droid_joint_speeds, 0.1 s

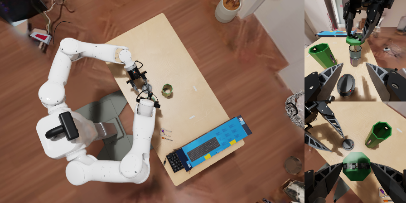R joints 27 -69 -41 -97 127 38 -11, 448 1 167, 22 26 -94, 76 -64 0, 70. L joints 23 -33 1 -81 -55 -6 -53, 445 106 136, 8 -86 -50, -100 -9 -1, 60. Camera 388 -162 1407, 6 12 -99, 90 -43 0

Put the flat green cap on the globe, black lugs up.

[-0.01, 0.03, -0.01, -0.01, -0.14, -0.02, 0.14, 0.33, 0.00, 0.00, 0.00, 0.00, 0.00, 0.00, 0.00, 0.28]
